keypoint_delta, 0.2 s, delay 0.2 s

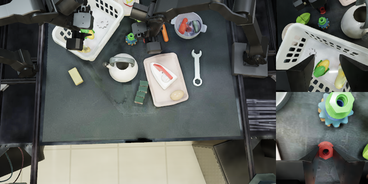R 38 945 435, -20 98 -3, -15 0 99, 20. L -183 788 409, 46 87 20, -11 28 -95, 44. Camera 961, 0 98 20, 100 0 0

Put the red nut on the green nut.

R501475501496499519503499479 L500500500500501496501498504
